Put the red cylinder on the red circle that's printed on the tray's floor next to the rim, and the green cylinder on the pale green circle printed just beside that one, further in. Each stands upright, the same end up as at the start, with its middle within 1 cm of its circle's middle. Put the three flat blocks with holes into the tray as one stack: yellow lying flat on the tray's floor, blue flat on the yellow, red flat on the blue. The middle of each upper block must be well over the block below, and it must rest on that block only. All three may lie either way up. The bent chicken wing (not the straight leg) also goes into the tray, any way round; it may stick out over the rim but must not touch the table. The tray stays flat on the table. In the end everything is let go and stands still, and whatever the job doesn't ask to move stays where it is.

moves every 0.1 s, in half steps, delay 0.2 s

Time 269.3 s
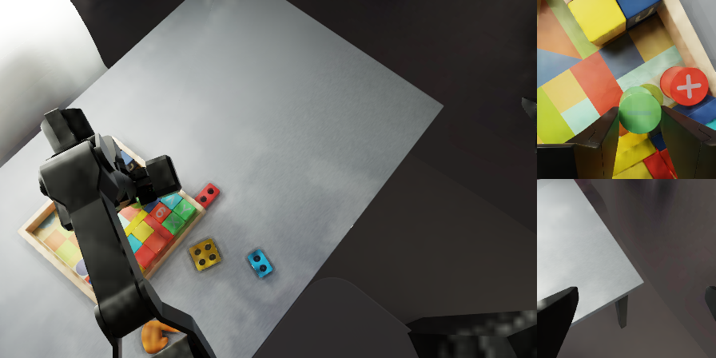C570 R593616322475565572594498535087 L443676305494598519593498538026

L505508502
L503508501
L503504501500498500508
L500500500500498500508
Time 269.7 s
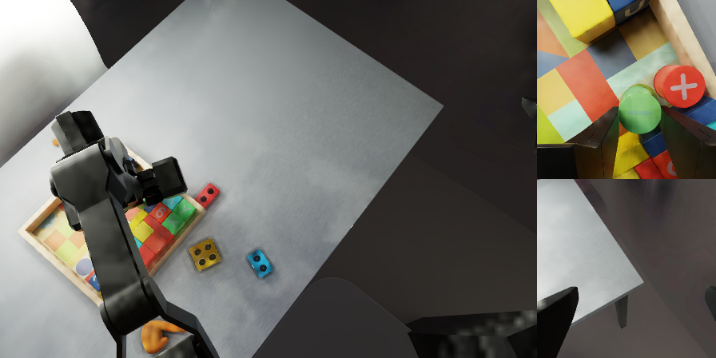C570 R593616322475565572594498535087 L444678305494598519593498538026

L500500500500500500505
hold
hold
hold
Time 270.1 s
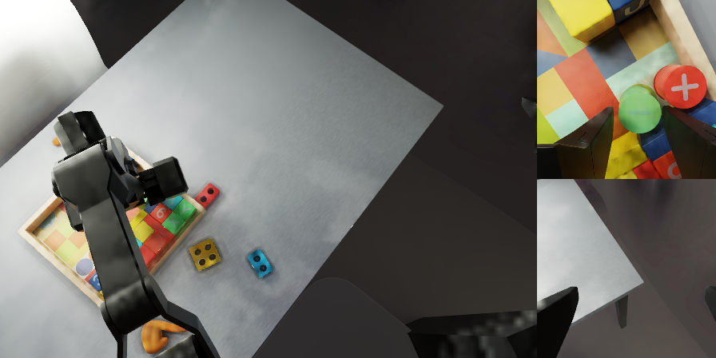C570 R593616322475565572594498535087 L444678305494598519592498538033

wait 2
L500488500
L498476501
L500470500500500500540
L500470500500500500540
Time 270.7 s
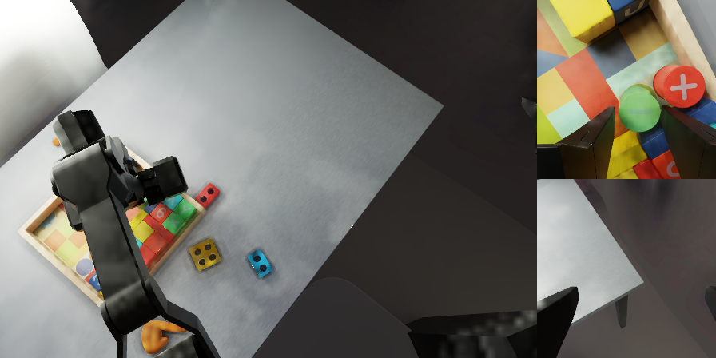C570 R593616322475565572594498535087 L444676305494598519592498538033

L500484500500500500526
L500494500
hold
hold
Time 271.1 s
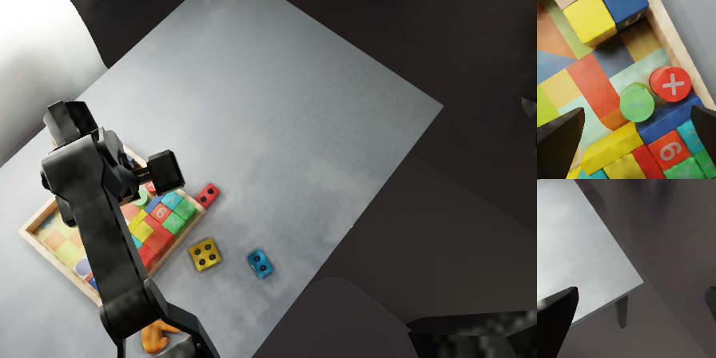C570 R593616322475565572594498535087 L444672305494598519592498538073

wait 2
L499498498
L500496491500496500500
L501492481500490500500
L501488468501486502500
L503486460501482502500
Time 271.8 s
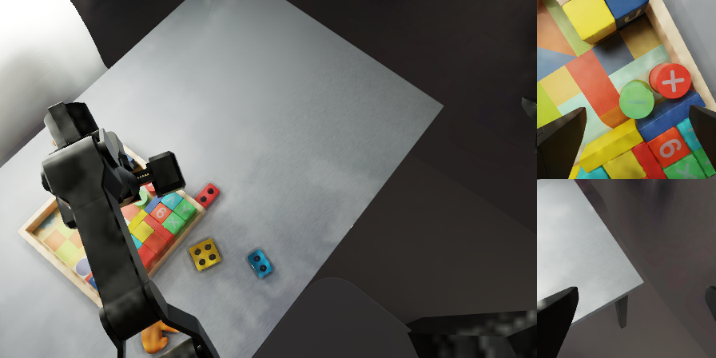C570 R593616322475565572594498535087 L445671304494598518592498540073

L505486450501478502500
L507486442501474502500
L511488431501472502500
L514490424504472503500
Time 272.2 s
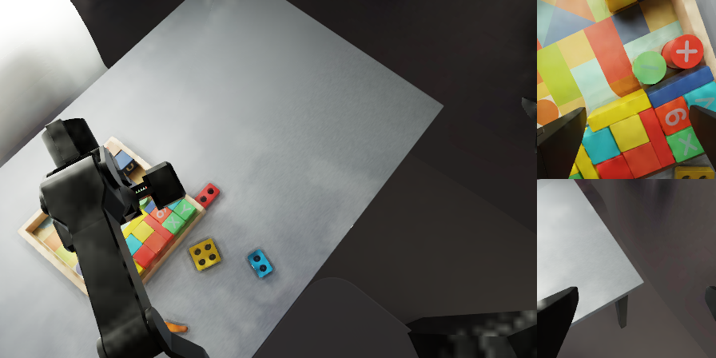C570 R593616322475565572594498535087 L445668294489598518585500553073

L518496418504470503500
L521502416504468503500
L524506413504468503500
L526512412504470503500
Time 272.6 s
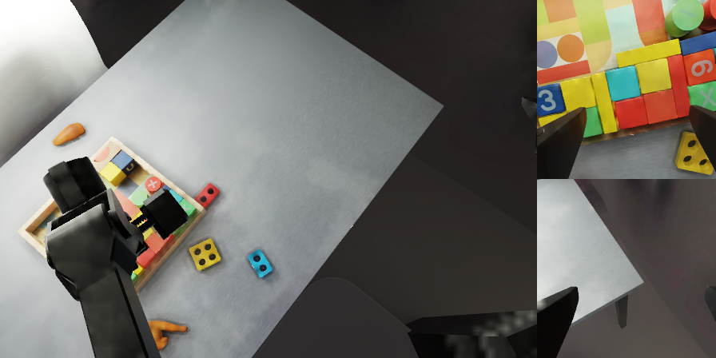C570 R593616322475565572594498535087 L449666279483597517572500570073

L526516413504470503500
L528520417504472503500
L528524424504474503500
L527524431504476503500
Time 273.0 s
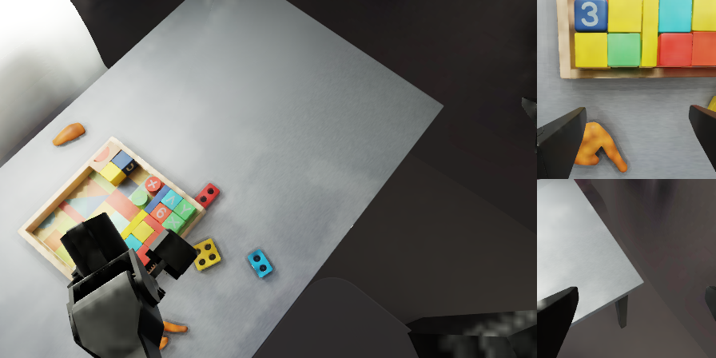C570 R593616322475565572594498535087 L454669262478596515556500583073

L523524440504480503500
L518520452504484503500
L515516465501488502500
L509510479500492500500
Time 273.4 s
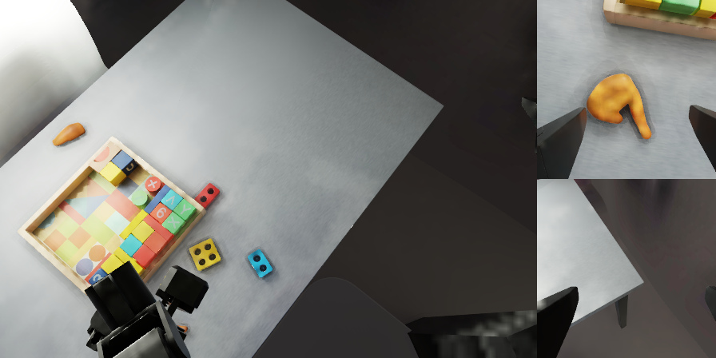C570 R593616322475565572594498535087 L459673249474595514543499590073

L502504492
L501500497
hold
hold
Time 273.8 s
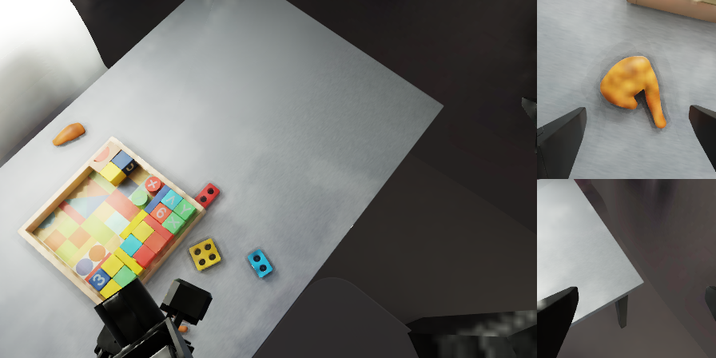C570 R593616322475565572594498535087 L460674247473595513540499592073

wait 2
L495510503500496500500
L488520502500492500500
L486526503500490500500
L484526504500490500500
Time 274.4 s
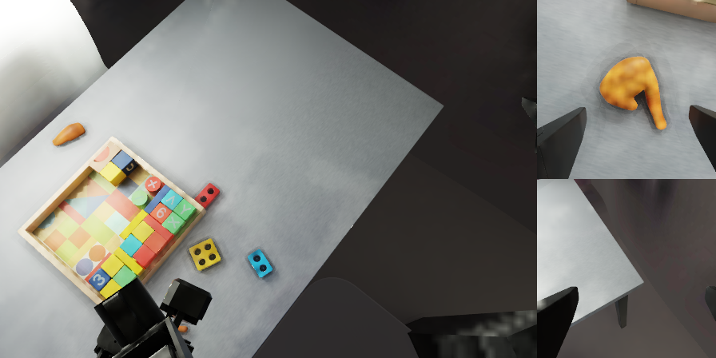C570 R593616322475565572594498535087 L459676247473595512538499592073

L483526502500490500500
L485526501500488500500
L488524502500488500500
L490516503501492502500
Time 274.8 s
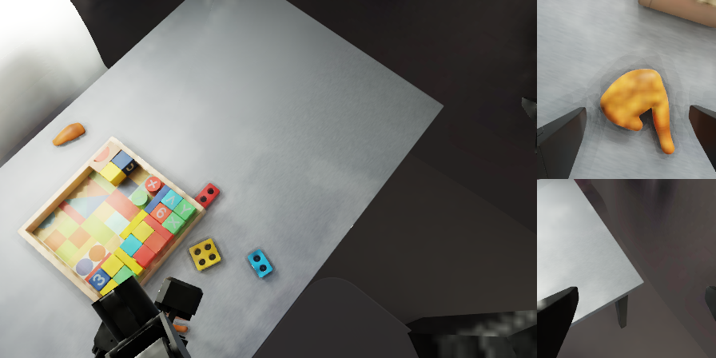C570 R593616322475565572594498535087 L456681247472595510531499595073

L496512500
L497508499
L500504500500500500466
L500502500500500500466
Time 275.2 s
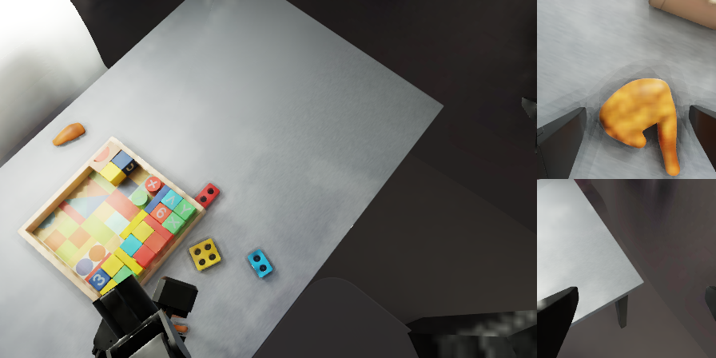C570 R593616322475565572594498535087 L455684248471595509528499596073

L500500500500500500480
L500500500500500500491
L498500501500500500491
L500500500500500500491
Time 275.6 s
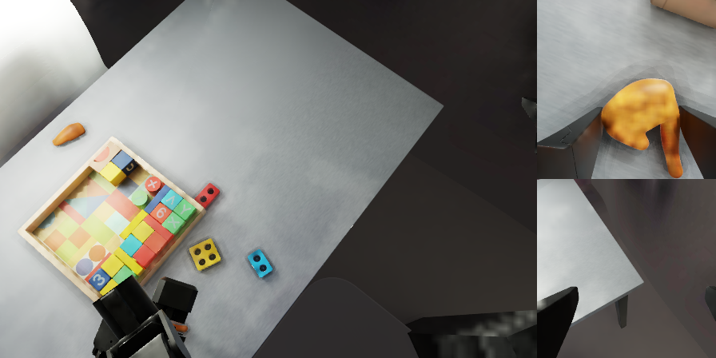C570 R593616322475565572594498535087 L454684248471595509528499596048

L500494500
L500488500
L500478500
L498472501
L498470501
L499470503
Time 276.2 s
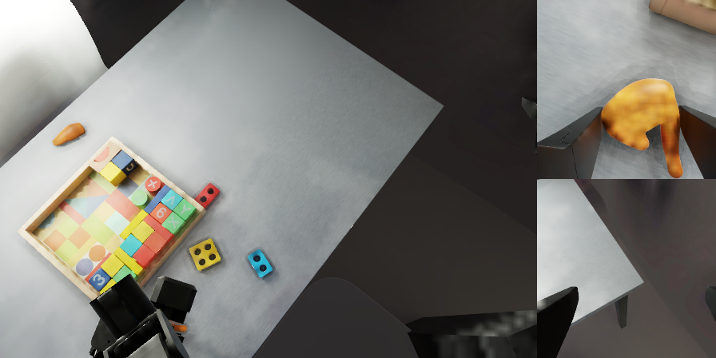C570 R593616322475565572594498535087 L454680248471595509528499596048

L500468500
L500468500
L500480500
L500494500
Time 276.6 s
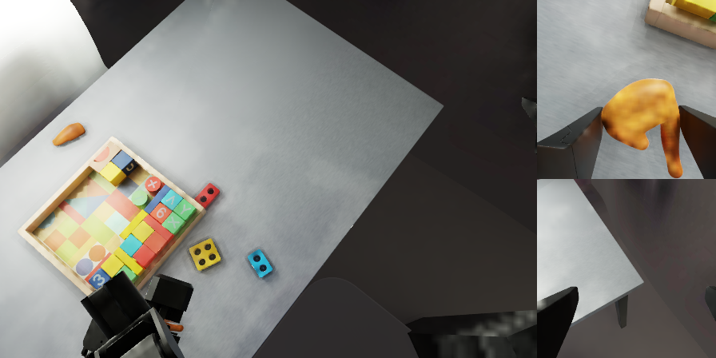C570 R593616322475565572594498535087 L454674248471595509528499596048

hold
hold
L497498504
L492494515500504500490
L484488529499510498490
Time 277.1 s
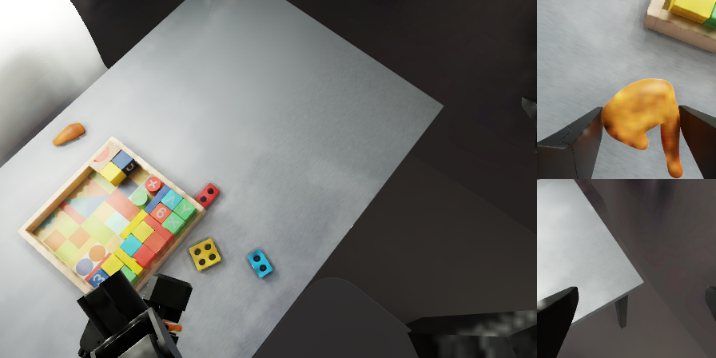C570 R593616322475565572594498535087 L454673248471595509528499596048

L477484542499516498490
L470480554499520498490
L464480564499522498490
L459480572499524498490
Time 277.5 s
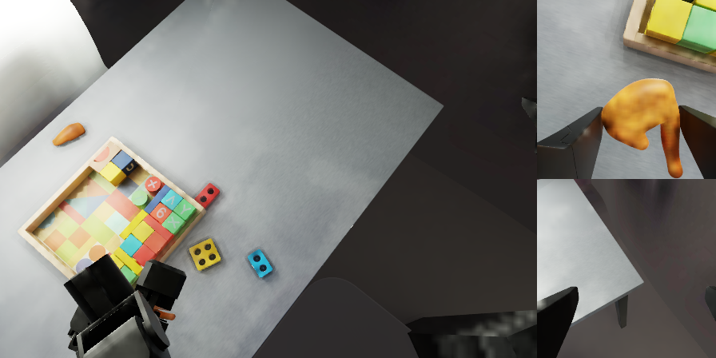C570 R593616322475565572594498535087 L450671256473596512536499593048

L455482578500528500490
L455486585500530500490
L455490585499532498490
L455494585500532500490
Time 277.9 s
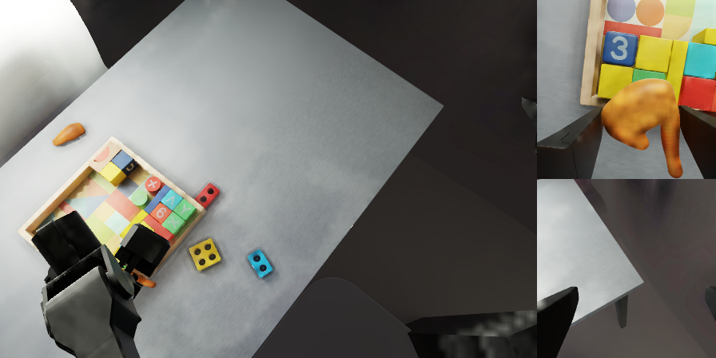C570 R593616322475565572594498535087 L441668271476596516553499585048

L457502582500532500490
L460506578498532501490
L462508574501532502490
L467512570501530502490
